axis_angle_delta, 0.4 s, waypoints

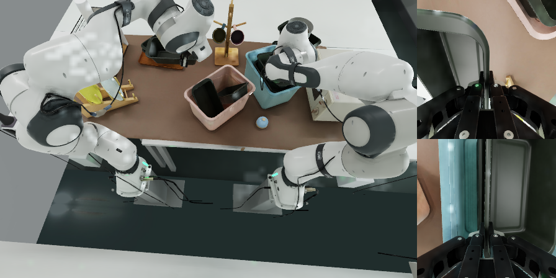R 450 -295 166, 19 -5 -98, 45 -88 13, 9. L 394 155 315, 32 33 -89, -94 0 -34, 8. Camera -272 -10 951, 41 3 -91, 8 -100 1

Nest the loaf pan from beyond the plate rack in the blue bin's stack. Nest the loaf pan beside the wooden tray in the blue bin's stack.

right position: -0.1 0.0 -1.0; rotation: 0.02 -1.00 -0.02 1.5; gripper: 3.8
left position: 2.4 -7.8 -0.2; rotation: 0.07 -0.08 -0.99 12.1; gripper: 0.0
